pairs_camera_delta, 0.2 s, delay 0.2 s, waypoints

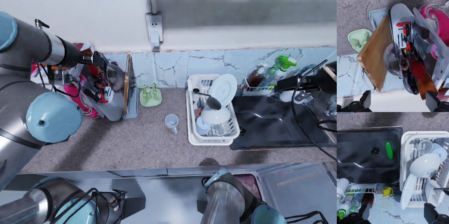R 385 -71 422, 6 4 100, -100 -2 6, 88. L -299 -190 509, -1 -19 98, -99 -11 -3, 88. Camera 772, -2 -53 -85

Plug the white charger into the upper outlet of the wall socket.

L: position x=+94 y=-100 z=+36 rotation rx=+19.4 ry=-0.6 rz=+3.0
